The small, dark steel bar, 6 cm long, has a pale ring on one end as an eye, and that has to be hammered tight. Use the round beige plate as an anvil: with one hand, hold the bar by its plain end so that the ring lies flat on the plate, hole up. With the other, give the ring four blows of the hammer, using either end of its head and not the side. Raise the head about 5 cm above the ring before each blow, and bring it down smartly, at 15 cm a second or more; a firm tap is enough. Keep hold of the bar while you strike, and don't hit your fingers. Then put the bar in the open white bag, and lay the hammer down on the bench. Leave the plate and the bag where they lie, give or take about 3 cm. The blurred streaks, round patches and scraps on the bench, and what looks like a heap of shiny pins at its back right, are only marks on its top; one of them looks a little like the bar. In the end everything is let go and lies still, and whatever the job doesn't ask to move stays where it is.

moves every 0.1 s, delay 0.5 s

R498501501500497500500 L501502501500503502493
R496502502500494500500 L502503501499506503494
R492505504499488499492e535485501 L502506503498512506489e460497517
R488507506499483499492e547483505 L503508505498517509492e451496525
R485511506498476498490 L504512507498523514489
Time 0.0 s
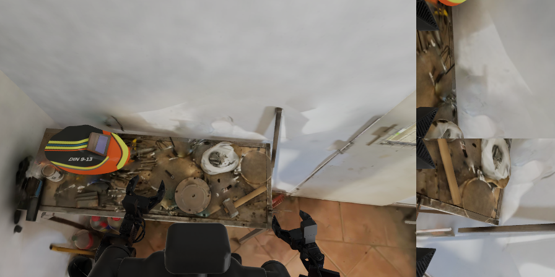C565 R584785299485561578598499519103e565740169 L446784337522528594597497478104e420757192

R482511508499473499493 L504512509498525515492
R482510510499472498492 L503511510498526515489
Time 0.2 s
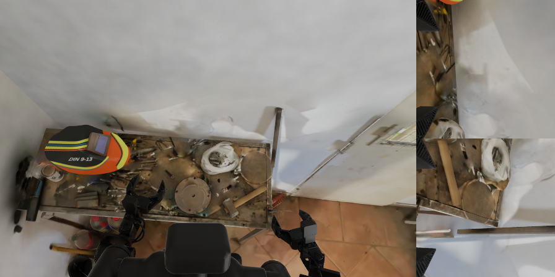C565 R583785299483561578598499522103e567740170 L447784337524528593597498475101e418757192

R481511511499471498495 L503512510497526515492
R481510512499471498492 L503512511498526516489
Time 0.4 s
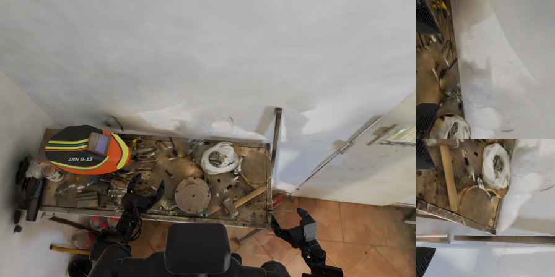C565 R581785301475560576595499532100e574738171 L448786337532531589594501466095e411757196

R482510511499471498494 L503511511498527515492
R482509511500471499492 L504512510498527515489
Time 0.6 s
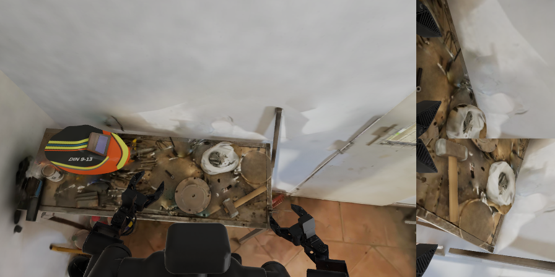C565 R577787302462561569587499549094e584735174 L449789338544537582586508450089e400756202

R482510512500471499495 L502512512498527516493
R482511512499471498493 L503511512498527515489
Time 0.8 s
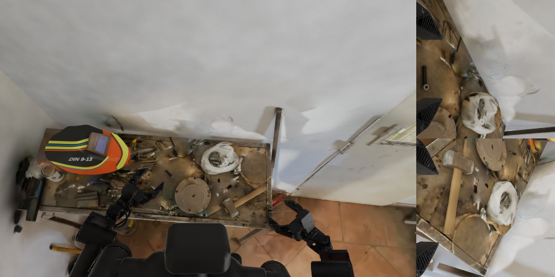C565 R573789303449562560575498566090e594735181 L451792339555544571574515434083e391754211

R482510512499471498495 L502509515499526515492
R483509512499471498492 L502508516499526515489
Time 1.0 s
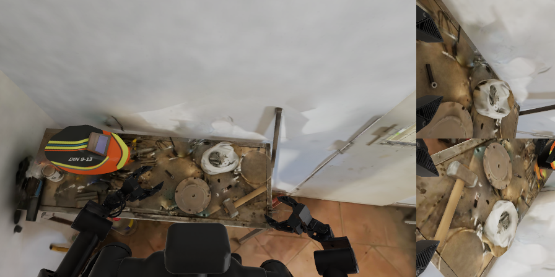C565 R569791305439563547559498580086e604735190 L452795340563552558558520421077e383751222

R485509513500471497494 L503506517499526514492
R483507516501470497493 L506504518499525513489
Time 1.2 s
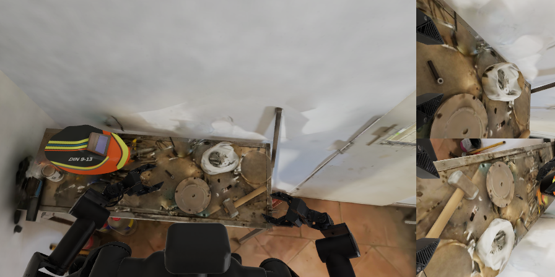C565 R564793307430563533541498591082e612734201 L453798341567560544538522410071e377747234

R477505520502470499495 L509505517499526513493
R475505521502474501500 L509506516499526512490
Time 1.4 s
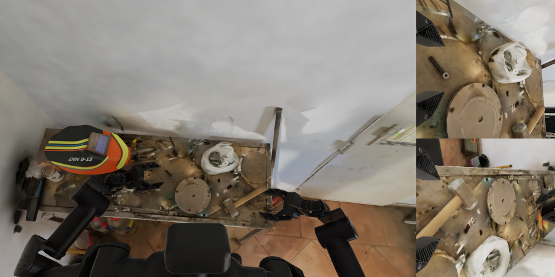C565 R560796308425564517521498598079e618732215 L454802342568568528517522404065e375744246

R478507517501479501500 L509506516498525512493
R482510510501485500500e484507538 L508506514498522511495
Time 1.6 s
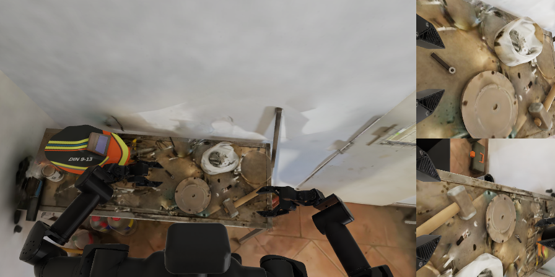C565 R557798309424565500500500600075e620732228 L454806342563576512495520402059e377745257

R485511506501490500500e492498527 L509504513499519509500
R493511502500495499500 L506502510499513507500
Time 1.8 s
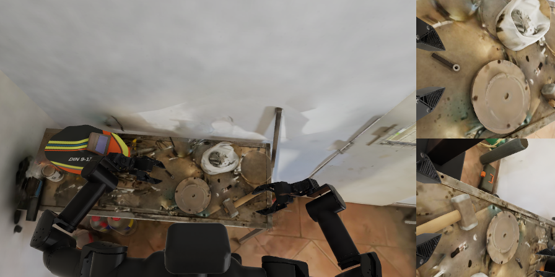C565 R554801309428567483478501598071e616740238 L454808344556583498474516405053e381747267

R495508500 L505501507499508504500e512488521
R497504499 L503500504500504502500e503489512
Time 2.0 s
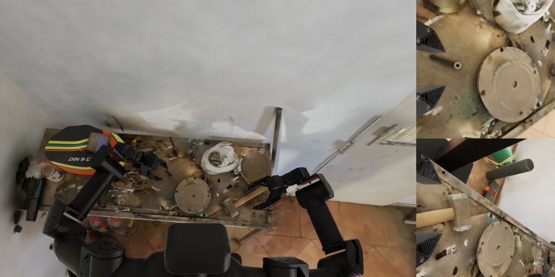C565 R550803312432567470461501592069e610748249 L454811346546588486455510411048e388748277

R499502500e503495503 L498499503
Re503495503 L498499502
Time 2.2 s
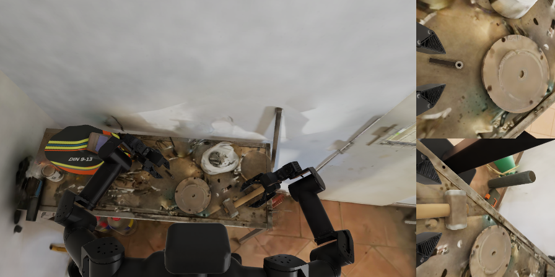C565 R546805314435567465452500588069e606750255 L455813347536591478441504419045e395748285

R502501500
hold
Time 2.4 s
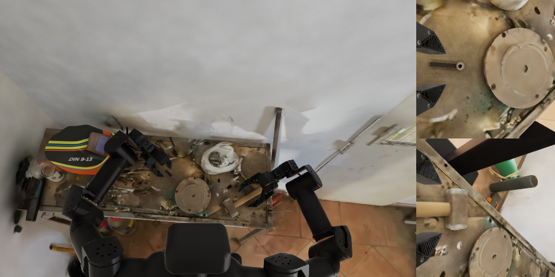C565 R545807314436567463450500586069e606750258 L457814349531592474434501425045e399747290

hold
R499502500 L499501501500500500495
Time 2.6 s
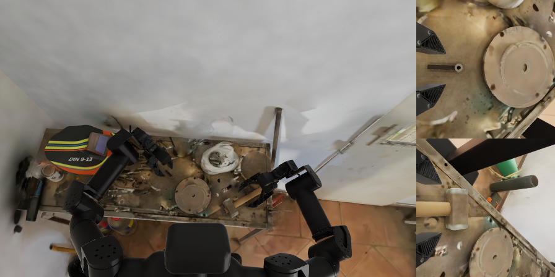C565 R544807314436567463450500586069e606749258 L457814349529592473432500426045e400746292

R498504499 L500503501500500500495
R498505499 L500504501
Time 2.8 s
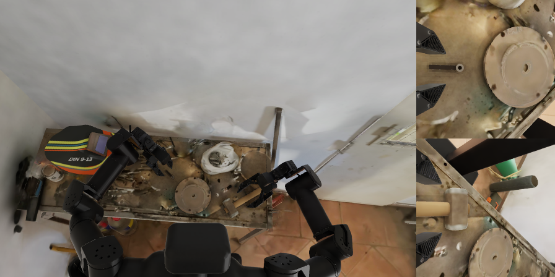C565 R544808314436567463450500586069e606749258 L457814349529592473432500426045e399745292

R497504498e504493504 L502503500e498493503
R497504498500500500492e505491505 L502503500501501500495e497492504
R501505498500499499492 L497503501501501502495
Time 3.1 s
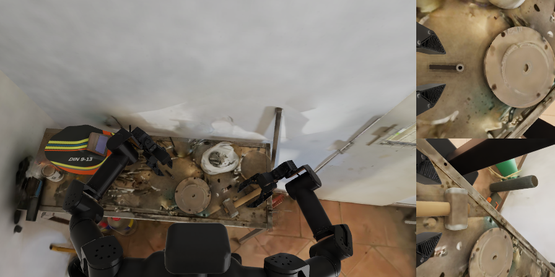C565 R544808314436567463450500586069e606749258 L457814349529592474432500426044e399745292

R498505499500500500494 L499503501
R497504499 L501503500
